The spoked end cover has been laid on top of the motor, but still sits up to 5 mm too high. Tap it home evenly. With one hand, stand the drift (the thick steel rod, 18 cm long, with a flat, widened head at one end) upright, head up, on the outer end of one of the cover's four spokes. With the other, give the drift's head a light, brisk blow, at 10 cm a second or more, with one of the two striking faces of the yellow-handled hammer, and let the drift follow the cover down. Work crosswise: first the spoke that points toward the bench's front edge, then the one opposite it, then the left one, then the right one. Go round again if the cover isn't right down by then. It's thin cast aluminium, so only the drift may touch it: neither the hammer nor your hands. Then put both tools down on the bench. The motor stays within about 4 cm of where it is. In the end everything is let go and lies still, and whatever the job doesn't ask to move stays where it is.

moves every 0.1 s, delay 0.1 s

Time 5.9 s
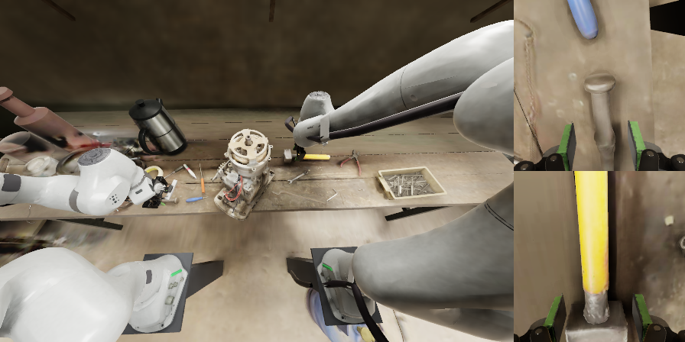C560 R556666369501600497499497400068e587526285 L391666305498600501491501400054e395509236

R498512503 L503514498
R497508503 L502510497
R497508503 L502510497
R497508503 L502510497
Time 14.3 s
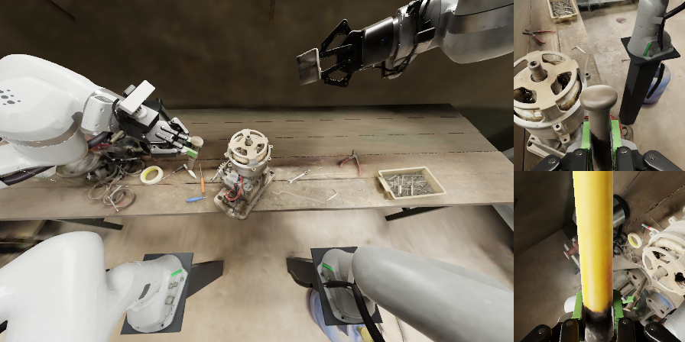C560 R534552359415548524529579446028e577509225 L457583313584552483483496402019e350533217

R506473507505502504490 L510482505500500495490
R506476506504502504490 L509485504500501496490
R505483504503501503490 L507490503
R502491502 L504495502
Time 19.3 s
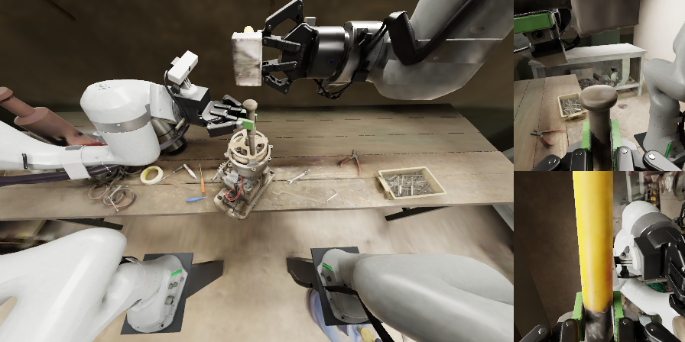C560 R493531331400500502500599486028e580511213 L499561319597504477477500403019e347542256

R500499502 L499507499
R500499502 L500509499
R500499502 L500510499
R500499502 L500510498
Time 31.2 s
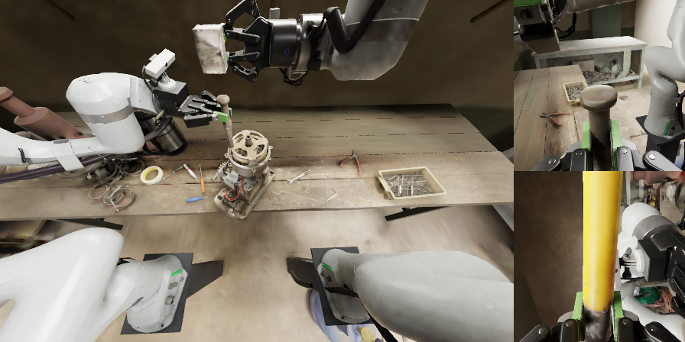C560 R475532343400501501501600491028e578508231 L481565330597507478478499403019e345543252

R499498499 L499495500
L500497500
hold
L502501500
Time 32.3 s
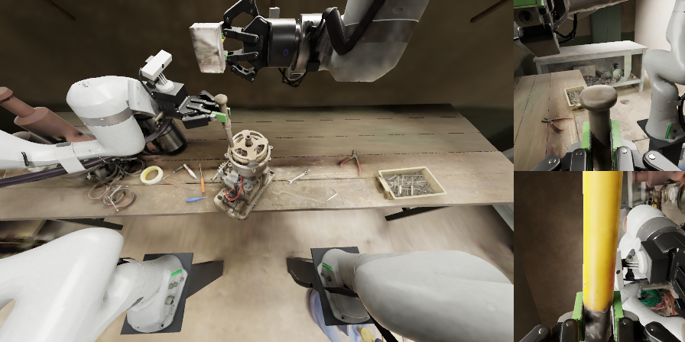C560 R474532343400500502500600492028e578508230 L480565330597504478478501403019e342546252

R499530501509500500490 L501511502
R500543501512500500490 L501511502
R499552501512499499490 L501511502
R498554502513499500490 L501511502
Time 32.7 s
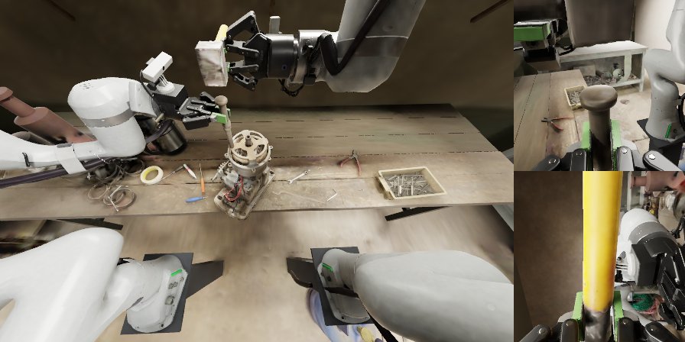C560 R475539342400500503501600501028e578508231 L480565330597504478478501403019e342546252

R497552503513498500490 L501511502
R496520503505498501490 L501511502
R497500502498498498490 L502511502
R497486502492498497490 L502511501
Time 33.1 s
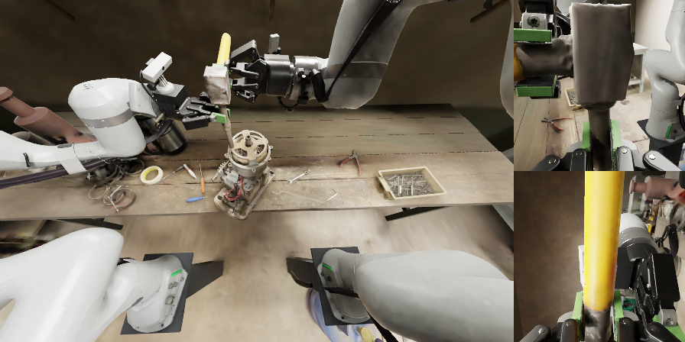C560 R475546342400498504498599510028e578508233 L480566330597504478478500402019e342547252

R497471502487498498490 L502511501
R497457500485497498490 L502511501
R498448498485497498490 L502511501
R500454498489497497490 L502496501
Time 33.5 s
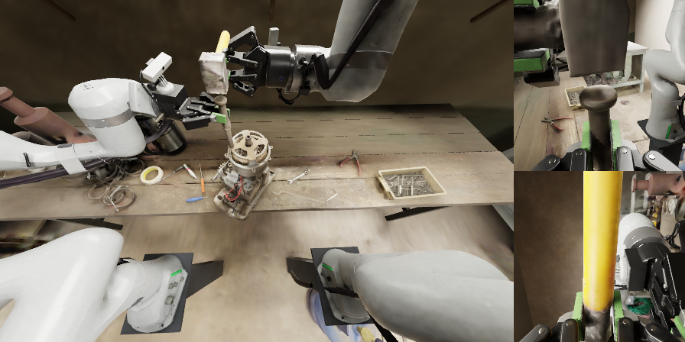C560 R474540343400497504497600500028e578508232 L480566330597504478478500402019e342547252

R502464498493498497490 L502481501
R503478500496498496490 L502478501
R511475503497498496490 L510463503
R519466506497498496490 L516451506
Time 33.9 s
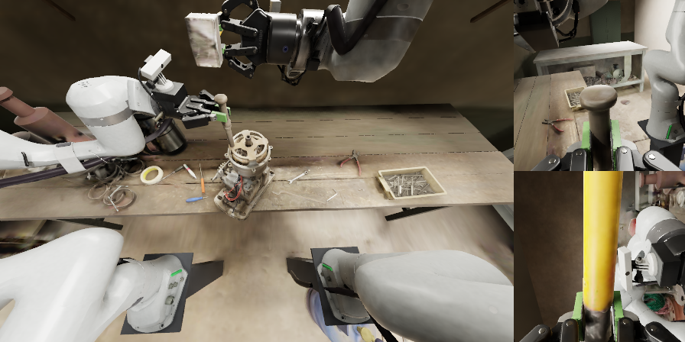C560 R474528342400497503497600495028e579508229 L481563329597504477477502403019e342546252

R532467510497498497490 L529455510497499501490
R542472510497498497490 L542463513497499501490
R542484508498497497490 L544475513496500501490
R544495509497497497490 L549483513496500501490
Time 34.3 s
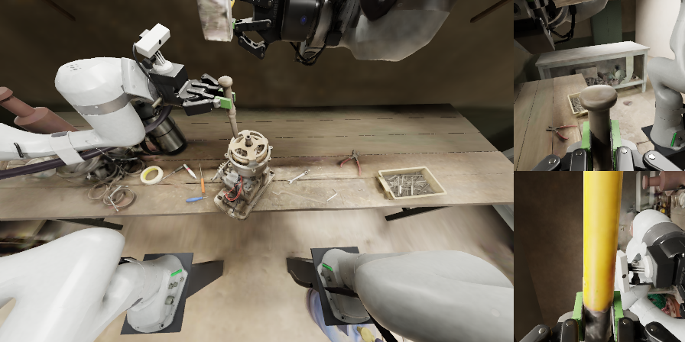C560 R482519345400497504497600495028e580508227 L487554330597504478478504403019e345545255

R545500509497497497490 L550487515495500501490
R541503508497497497490 L544489516496499501490e530487531
R541511508497497497490 L543495516496499500490e530490531
R538517507496497497490 L540499515497499500490
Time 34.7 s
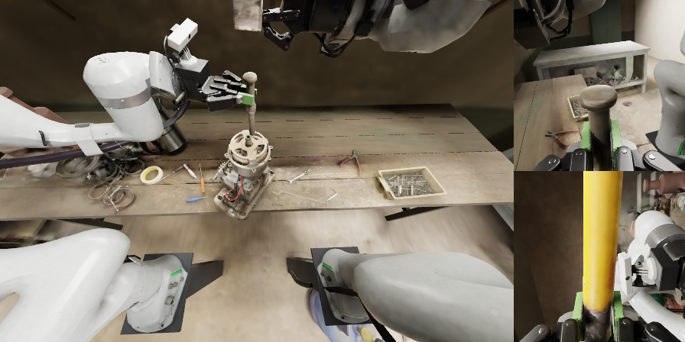C560 R494517348400497504497600496028e581508227 L500554333597505477477502403019e351543265

R533521506496497497490 L534501513497499499490
R522527504496497497490 L524505511
R512530503497497497490 L514506509
R505530501498496497490 L506505508
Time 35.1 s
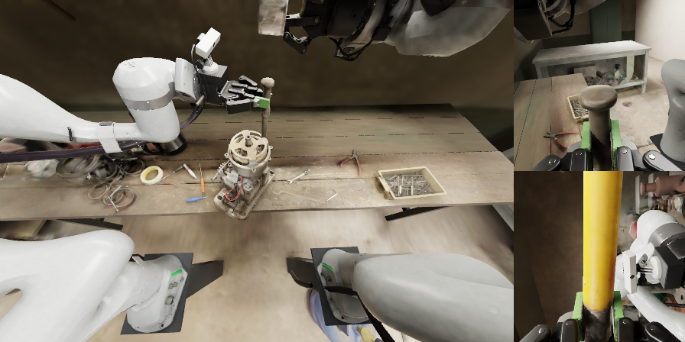C560 R503520349400497505497600494028e582508228 L509558335597506477477501403019e356544273

R502528500498496497490 L503502507
R502524500499496497490 L502499506
R502521500499496497490 L503498503
R502520499499496497490 L504497502
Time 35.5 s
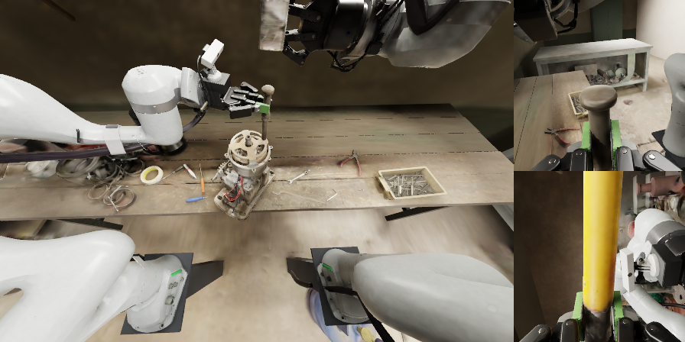C560 R504526350400498505497600493028e582508229 L509563336597506478477501403019e357545275

R502519499499496497490 L504497501
R502520499499496498490 L504497501
R502517499499496498490 L504495501
R502514499499496498490 L504492501
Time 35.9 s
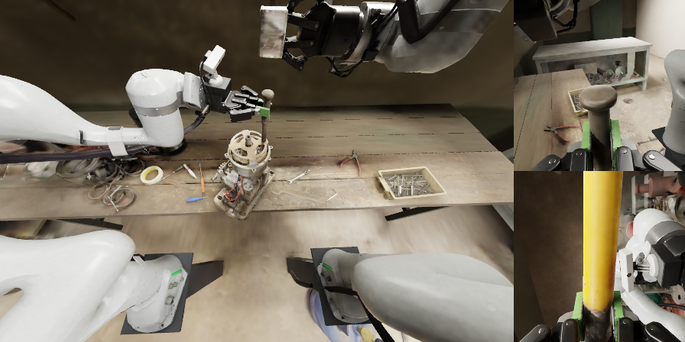C560 R504529350400498505498600493028e582508229 L509566336597507477477501403019e357545275

R502511499499496498490 L504491501
R502509499499496498490 L504491501
R502507500499496498490 L504491501
R503504502 L503492501
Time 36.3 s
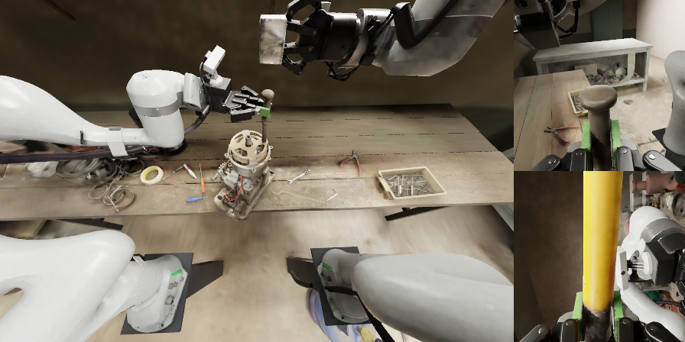C560 R504531349400499503499600493028e582508230 L509566336597506478478500403019e357545275

R502501503 L502493501
R501498503 L501495502
R500497502 L500495502
R499497501 L500496502
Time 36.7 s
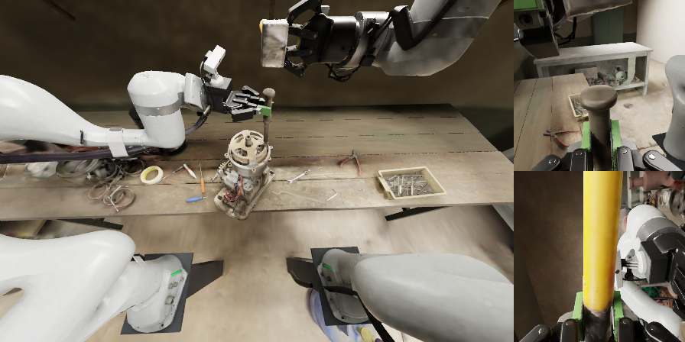C560 R504532349400500501500600492028e582508232 L510565336597504478478500402019e357545275

L500497502
L500499502
hold
hold
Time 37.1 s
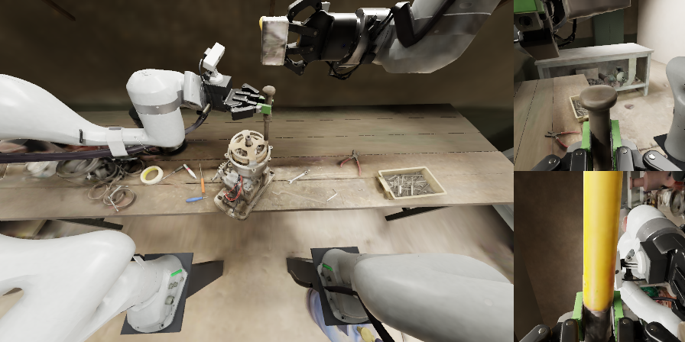C560 R504531350400500501500600493028e582508232 L510563337598503478478500402019e357545275

hold
hold
hold
hold
hold
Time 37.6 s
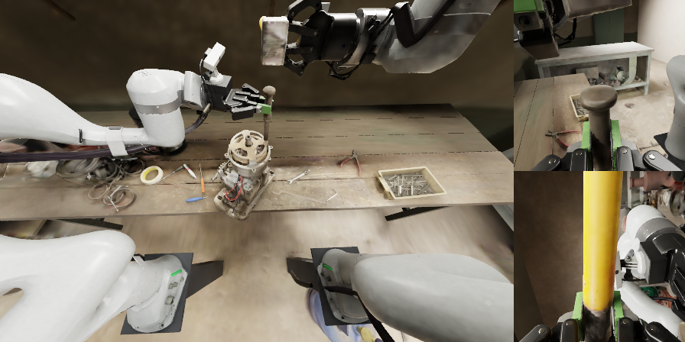C560 R504532350400500501500600493028e582508232 L510564337598504478478500402019e358544275

hold
hold
hold
hold
hold
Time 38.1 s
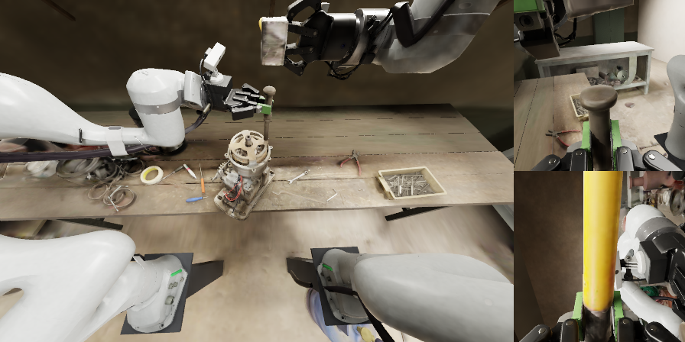C560 R504532350400500501500600493028e582508232 L510564337598504478478501402019e358544275

hold
L499504499
R502500500 L499509499
L500512499
L500514498
R501515500504501500490 L501510496
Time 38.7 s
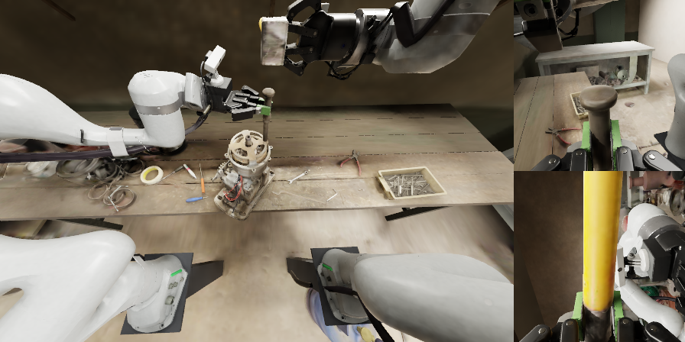C560 R504532350400500501500600492028e582508232 L510566338598504479479499402019e358544275

R501530499508501500490 L501508496
R501545499513501500490 L501508496
R501554500515501500490 L501508496
R500556501516501500490 L501508496
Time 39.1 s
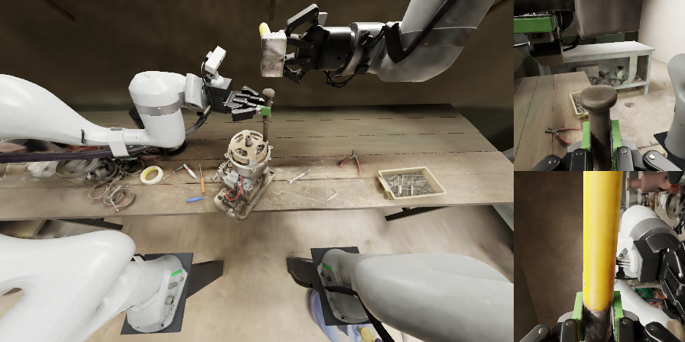C560 R504539349400501501501600498028e582508233 L510566338598504479479499402019e358544276

R500554501516501500490 L501508496
R500536501513501500490 L501508496
R500512500506501499490 L501508496
R500498501499501498490 L501508496
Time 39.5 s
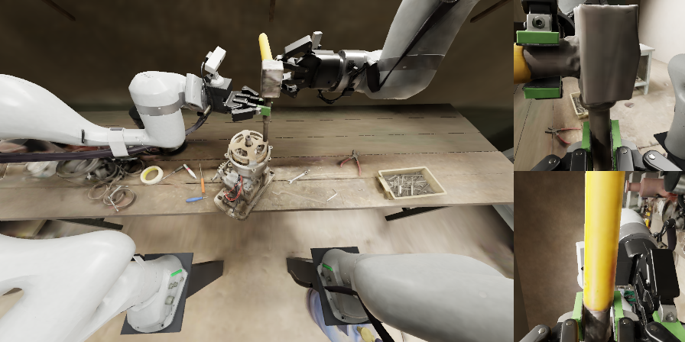C560 R505547349400498501498600508028e582508237 L510566338598504479479499402019e358544276

R500483501494501498490 L501508496
R500484501495501498490 L501508496
R500470500493501498490 L501506497
R500463499492501498490 L501504497
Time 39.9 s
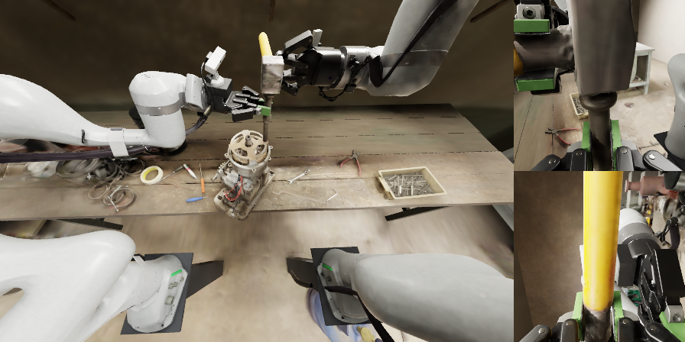C560 R505545350400498501498600503028e582508237 L510566338598504479479499402019e358544276

R500459498491501498490 L501503498
R500461497492501499490 L501501498
R500473497495502499490 L501501498
R500479498498502499490 L501501498
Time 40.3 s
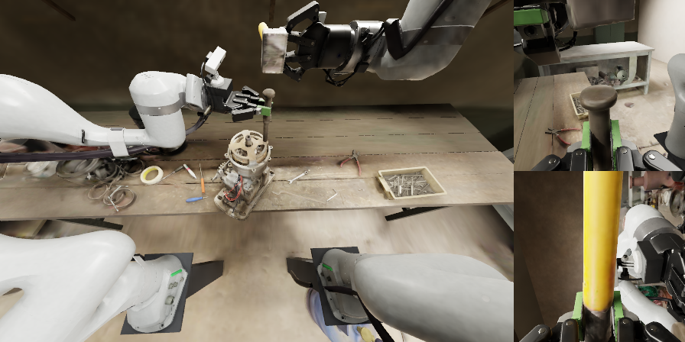C560 R504534350400499500499600494028e582508234 L510566338598504478478499402019e358544276

R500484499 L501501498
R500484501 L501501498
R500484501 L501501499
R500485501
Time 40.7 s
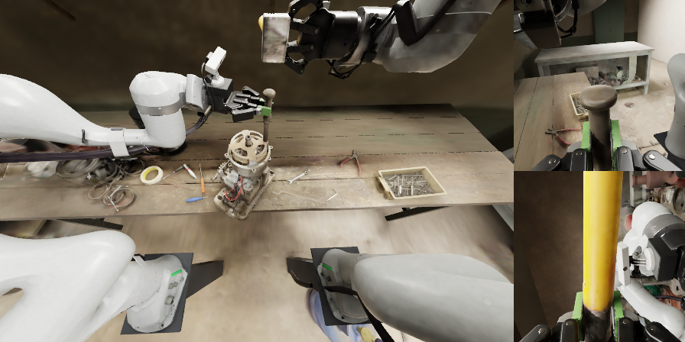C560 R504530350400499500499600492028e582508232 L510566337598504478478500402019e358544276

R500485501
R500486501
R500486501
R500489501
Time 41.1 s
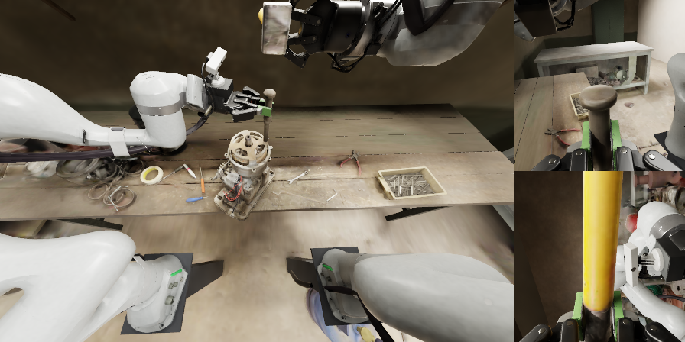C560 R504527350400499500499600492028e582508232 L510566337597504478478500402019e358545276

R500492501
R500494500
R500496500
R500496500
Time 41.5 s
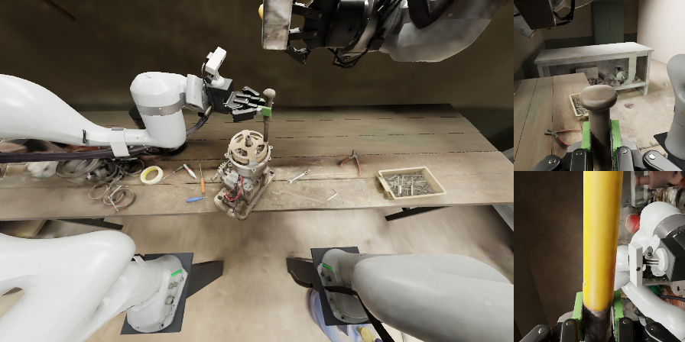C560 R504525350400499501499600492028e582508232 L510566337598504478478500402019e358545276

R500497499
R500498499
hold
hold
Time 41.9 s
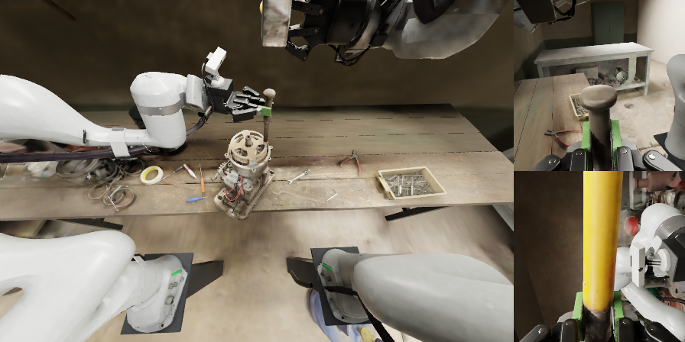C560 R504524350400500502500600493028e582508231 L510566337597503478478500402019e358545276

hold
hold
R500502500
R499502500
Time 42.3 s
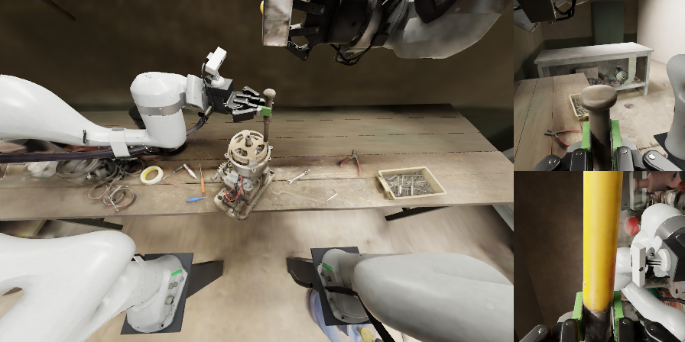C560 R505524350400500502500600493028e583508230 L510566337597504478478500402019e358545276

R499502500
R510494500 L495489499
R522485500 L490477499
R530490501498501498490 L478469497500500502490
R534495500496503496490 L465462495
R532501499495503495490 L458460494499499504490
R525511498493505493490 L451471490499499508490
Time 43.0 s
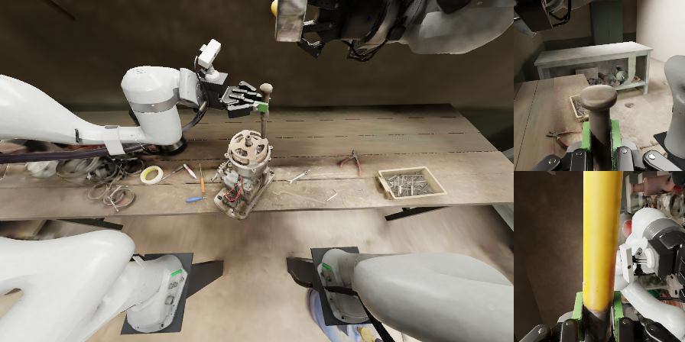C560 R512523352400503505502599490028e584508230 L506561337597504478477502403019e356544273

R520518498492507491490 L449483487499498513490
R515524498491508490490 L451492485499498516490
R514532498490510489490 L452499484499498517490
R514539498490510489490 L453503484499498517490
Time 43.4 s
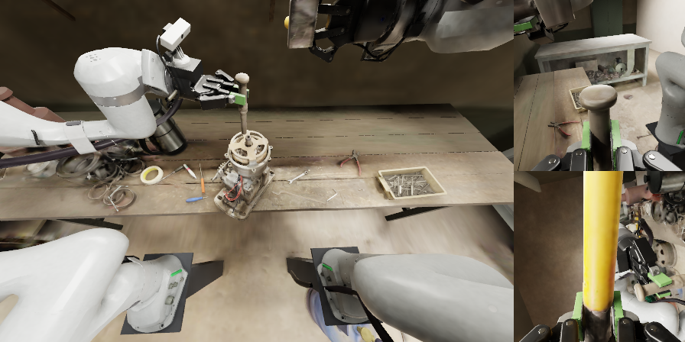C560 R519529353401513511510598481028e584508227 L492555334597511478478503403019e350541259

R514543498490511489490 L455506485499498516490
R515546499491510490490 L455507486498497515490
R515547499492509490490 L456507486498497515490
R515547499492509490490 L456506486498497514490
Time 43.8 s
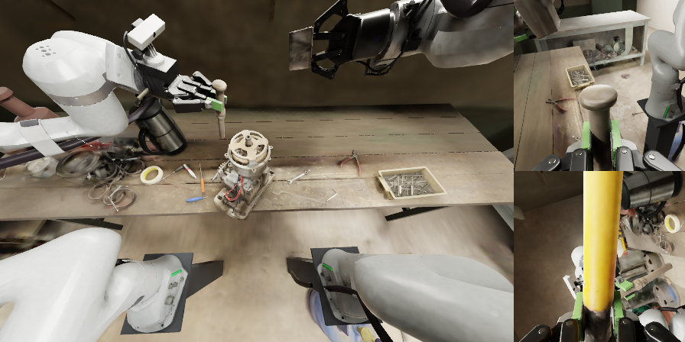C560 R523541355405525518519594470028e583509224 L478557330595524479478503402019e347538245

R511535498494507493490 L468503489497497511490e501492465
R509529497494507492490 L468507489497497511490
R509525497493507491490 L466510488497497511490
R509525497492508489490 L462512486497497511490
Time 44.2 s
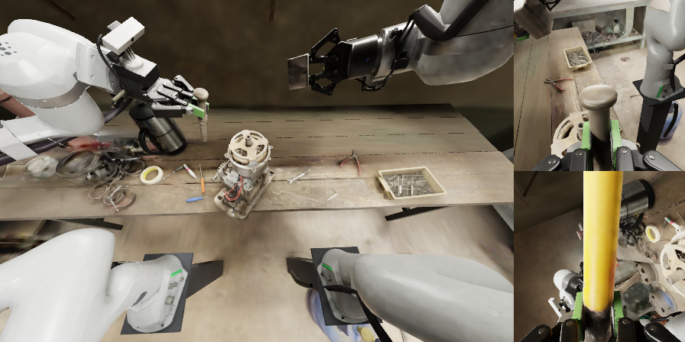C560 R526554357409534523523589461028e582509224 L466560327592533481479502402019e346537235

R511529497491510488490 L458515486497497513490
R512533498490511487490 L458519485498496516490
R511531497491510488490 L465516487498496515490
R512533497491509488490 L469520487498496516490
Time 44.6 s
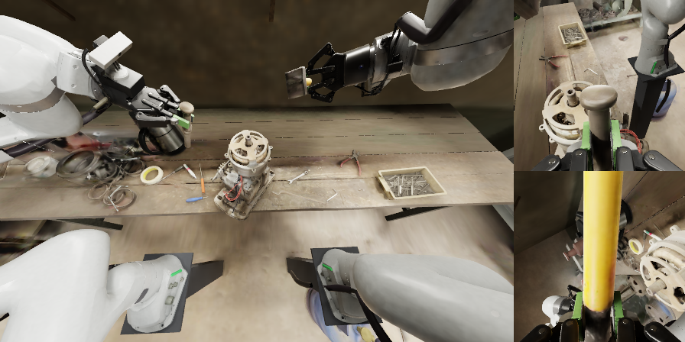C560 R529563358416547528529581450028e581509223 L455567325588545483480502402019e346536227

R513535498491509488490 L471525488498496517490
R514536499491509488490 L472529489497495517490
R514538500491509488490 L471533490497495518490
R514540502491509488490 L470536490497495518490
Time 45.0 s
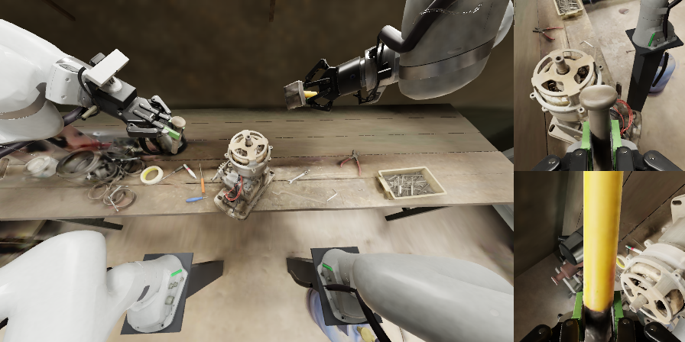C560 R532573359425558530532572439028e579509223 L446575322581557485481502402019e348536220

R515541503491509487490 L470538490497495519490
R515542505490509487490 L469539491498494519490
R515543506490509487490 L469539491498494519490
R514543507490508488490 L468539491498494519490
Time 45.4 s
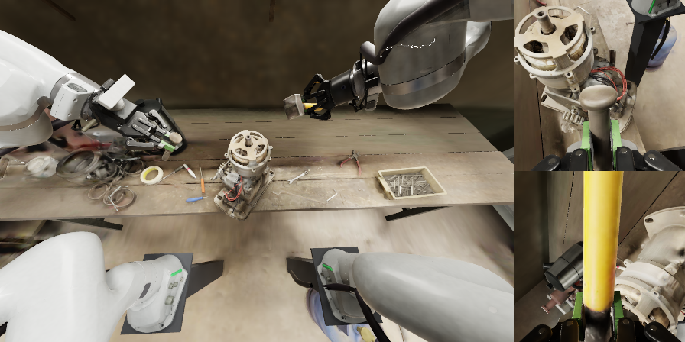C560 R536585360436570531532562428028e578509224 L437586319571569488482501402019e350534214

R515543507490508488490 L468539492498494519490
R515544507490508487490 L468540493498494519490
R516543507490508487490 L468540494499493518490
R515543507490508487490 L468541494499493518490
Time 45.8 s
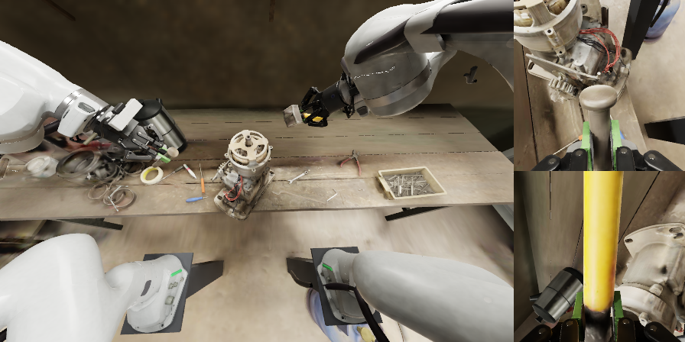C560 R540597362447580529530550419028e577508230 L428598316559580490483500401019e354532209

R515543507490507487490 L468541494500493518490
R515542507490507488490 L468541494500493518490
R515542508490507488490 L467541494500493518490
R515542509490507488490 L466542494499492518490
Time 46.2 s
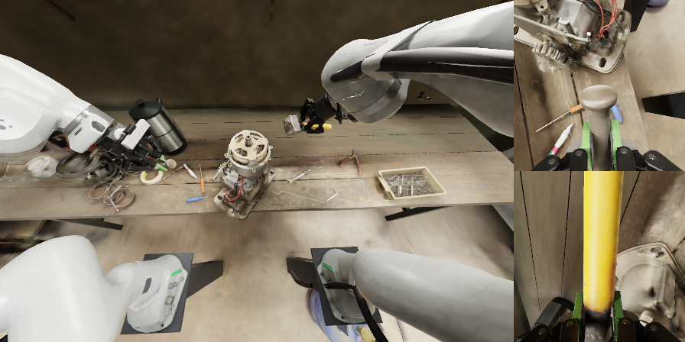C560 R544610363461588525527537411028e576508237 L420609314546588493484501401019e358530205

R514540511490507488490 L465542494499492518490
R513540512490507488490 L465542494499492519490
R512539513490506489490 L464543493500492519490
R512539513490506489490 L464542492500492519490
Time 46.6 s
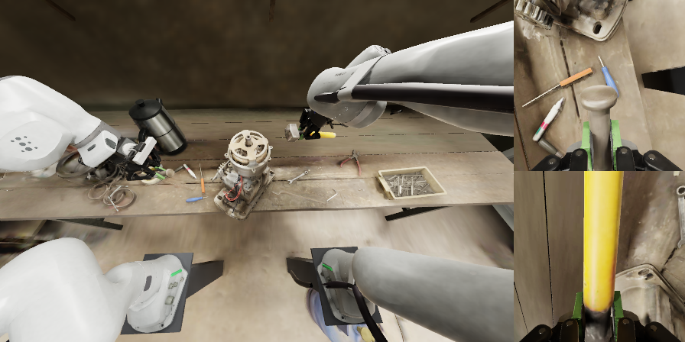C560 R548622364475595519520524405028e577509246 L411621313533594497486501401019e362528202

R512539512490506489490 L463543492500492519490
R511539512490506489490 L462543491499492519490
R510537511490506489490 L463542491499492519490
R508537510489506489490 L465544492499492519490
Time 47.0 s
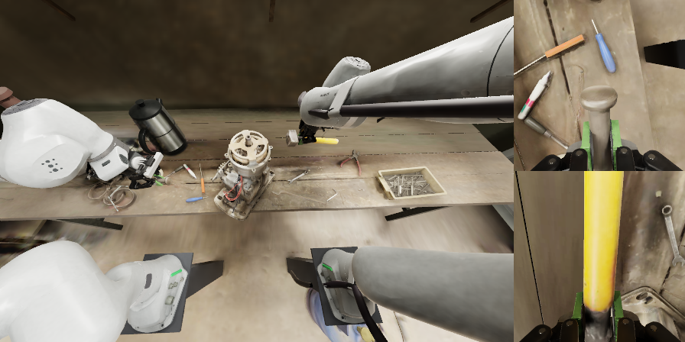C560 R552634366488599511512512401028e580511258 L403632311517599500487503401019e368524202

R507538508488506489490 L466546492500492520490
R505528505490503491490 L472537493499492516490
R504532504493500494490 L476539493498492511490
R505537503496497497490 L478542494497493507490
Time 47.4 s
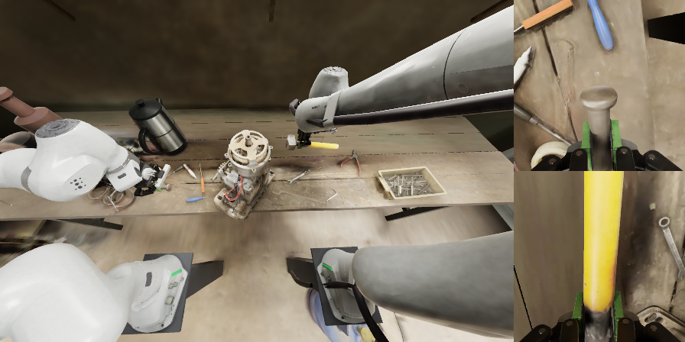C560 R554644369497600503502503400028e582516269 L397643310503600503489504401019e375518207

R507543501497496498490 L477547494497493505490
R505536501498495498490 L478540494496493504490e523483549
R503536500498495498490 L480540494496494504490
R500533500499495498490 L484537496496495504490
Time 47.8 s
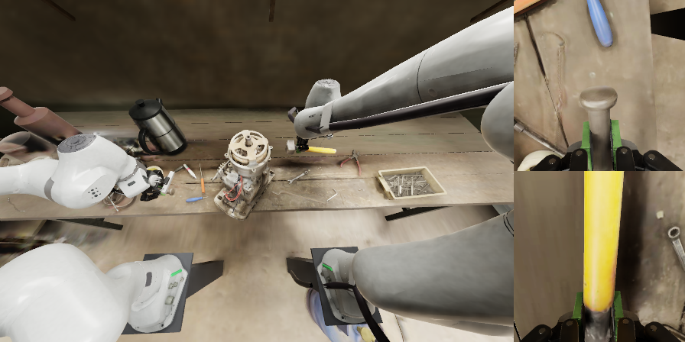C560 R556655369499600500501500400028e583520277 L395654309501600504490504401019e381514218

R499530500500495498490 L486535498497495504490
R498527500500495499490 L485533497497495505490
R499523499499494499490 L484530496496495505490
R499519499499494499490 L484526496496494504490
